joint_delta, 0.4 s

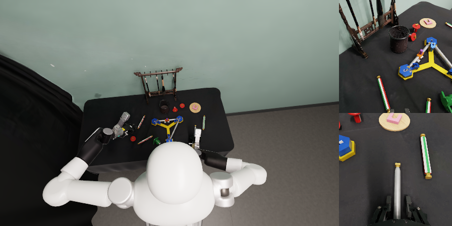R joints 26 52 -77 -116 72 -6 -71, 394 -204 15, 78 -14 -61, -18 -98 0, 27. L joints -82 81 102 -106 -68 24 -19, 449 261 153, 50 -50 -71, -71 -71 0, 20. Camera 0 -2 1267, 44 0 -90, -5 -100 -2

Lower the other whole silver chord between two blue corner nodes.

R499500501500501498503473 L494496497497497534504538
